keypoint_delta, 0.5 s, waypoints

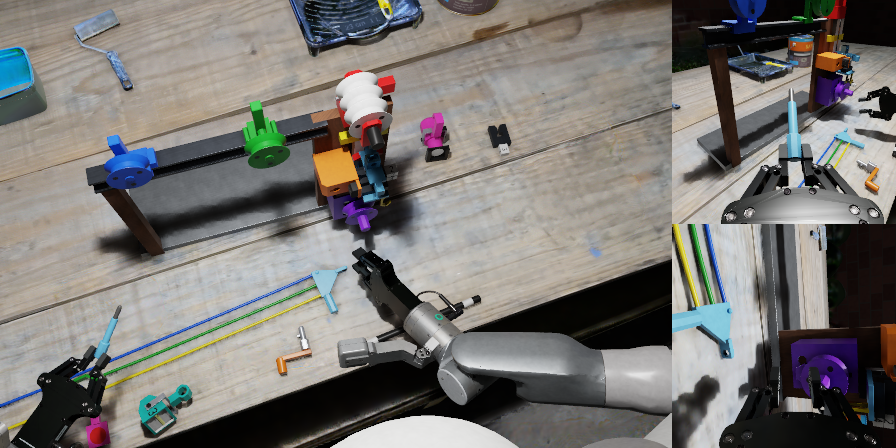R 43 972 339, -60 30 74, -3 -93 35, 26. L -322 843 157, 49 4 87, 87 -2 -49, 12. Camera 1067, 0 92 39, 100 0 0

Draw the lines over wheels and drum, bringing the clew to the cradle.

R499492501502525481483518482 L453471507501465495524464486
